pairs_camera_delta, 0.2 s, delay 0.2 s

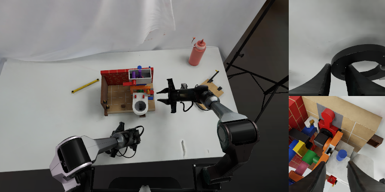R 79 2 887, -75 4 66, 13 99 9, 29. L -162 220 882, -52 26 81, -22 88 -43, 19. Camera 940, -1 -42 -91

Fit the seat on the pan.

R: position x=-9 y=+26 z=-52 rotation rx=-0.3 ry=+2.7 rz=-3.8 grip=+5 | L: position x=+39 y=-18 z=+1 rotation rx=+4.6 ry=+14.1 rz=-2.1 grip=-19
